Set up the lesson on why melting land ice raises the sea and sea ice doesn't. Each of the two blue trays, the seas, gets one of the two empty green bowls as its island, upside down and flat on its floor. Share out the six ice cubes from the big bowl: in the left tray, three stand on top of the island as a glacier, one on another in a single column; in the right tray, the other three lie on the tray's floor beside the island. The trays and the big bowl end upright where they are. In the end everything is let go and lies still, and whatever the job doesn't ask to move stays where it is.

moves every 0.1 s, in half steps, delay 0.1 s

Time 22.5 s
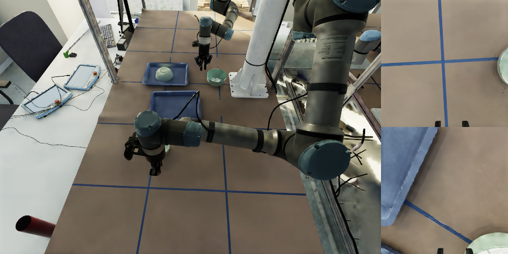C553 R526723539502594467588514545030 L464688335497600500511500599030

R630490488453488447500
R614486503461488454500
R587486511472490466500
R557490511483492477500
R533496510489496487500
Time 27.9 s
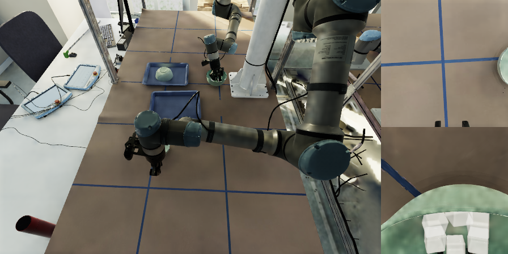C553 R554742525526589462572508569030 L464688335497600500511500599030

R498500502502494506470
R498500502500496504470
hold
R496488504500498500479
R495478508500500500479
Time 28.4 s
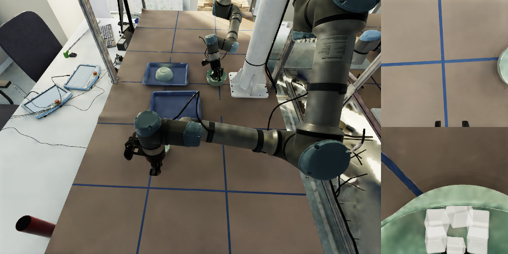C553 R554743526524590465569510572022 L464688335497600500511500599030

R491468515500500500479
R489462517
R485458517
R483456513
R481456511
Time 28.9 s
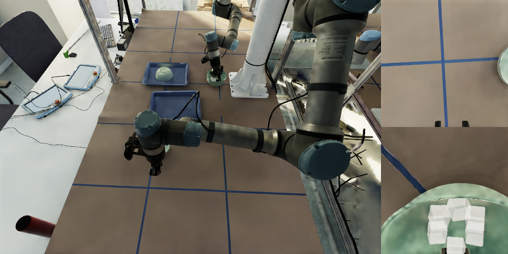C553 R553738527524590465568510572022 L464688335497600500511500599030

R479456509
R479456509
R479456509
R478454507
R478454505
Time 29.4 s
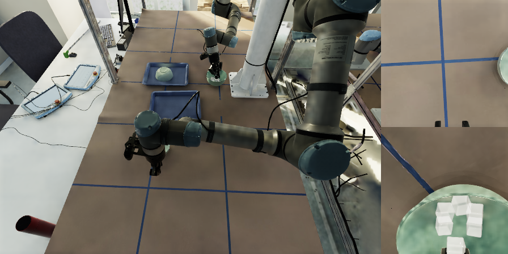C553 R550732528524590465568510572022 L464688335497600500511500599030

R478452505
R478452505
R478452505
R478452505
R478454505
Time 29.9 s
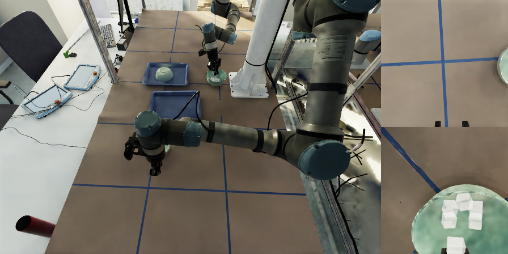C553 R547725529524591465568510572022 L464688335497600500511500599030

R478454505
R478454505
R478452503
R482464503
R486474503
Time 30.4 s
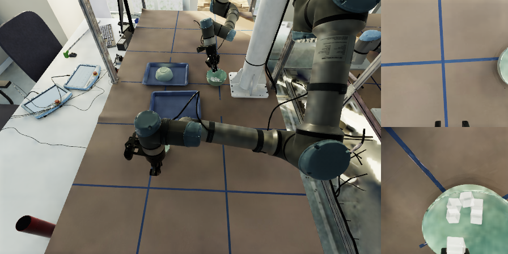C553 R544718530524591465568510572022 L464688335497600500511500599030

R492484500
R494492500
R496496500
hold
hold
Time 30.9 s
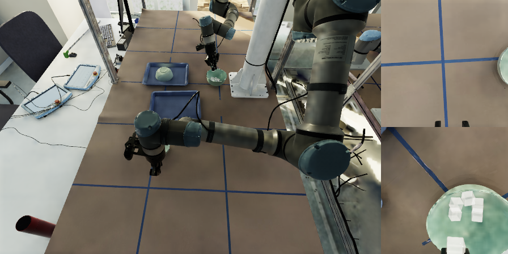C553 R543716530524590465568510572022 L464688335497600500511500599030

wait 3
R482512501504504502490
R434536502512512505490
R364568510525522511490
R289596523537534518490
R313584522533530514490
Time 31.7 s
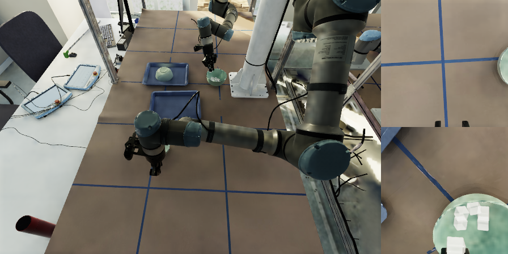C553 R538718530522591466570509570022 L464688335497600500511500599030

R270588540541536518490
R247582558545540519490
R293564553537532516490
R282554566541536518490
R298540571539534516490
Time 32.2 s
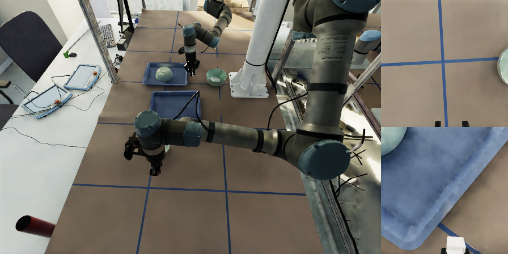C553 R502732536508598485583502556022 L464688335497600500511500599030

R330528565533528514490
R379518550525520511490
R424508533514512507490
R461504518508506504490
R481502509
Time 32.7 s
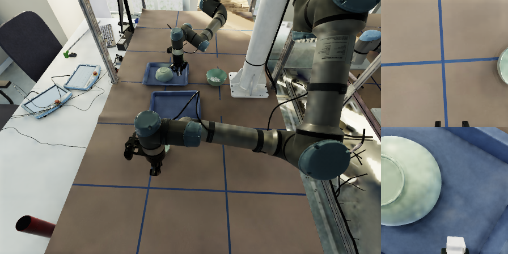C553 R480736544501600499589500545022 L464688335497600500511500599030

R490500505
R496500502
hold
hold
hold
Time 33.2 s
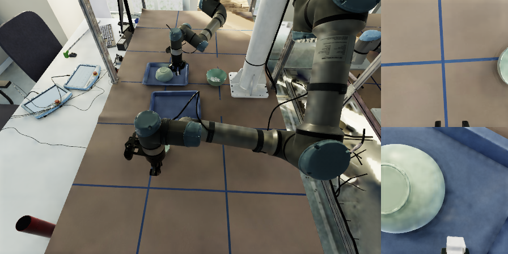C553 R478737545500600500590500544022 L464688335497600500511500599030

R500512500
R502524498
R502536498
R502538498
R504538496
R504532498
R504526496
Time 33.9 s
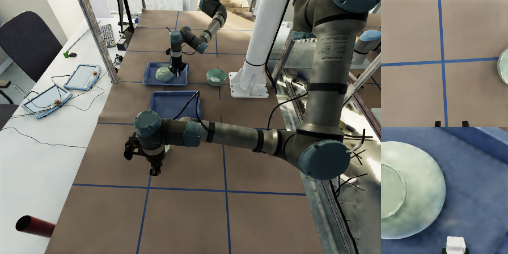C553 R477741545500600501590500544022 L464688335497600500511500599030

R504520496
R504514496
R504510496500500500514
R504506498500500500509
R504504498500500500509
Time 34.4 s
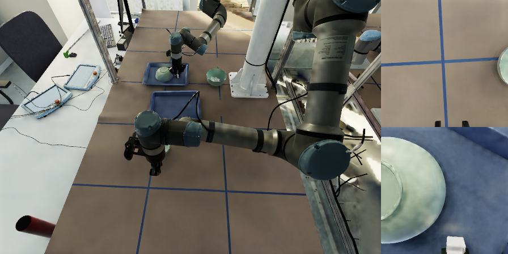C553 R477743545500600501590500544022 L464688335497600500511500599030

R504502498498500500509
R504490498
R502478500
R502466500
R502460504
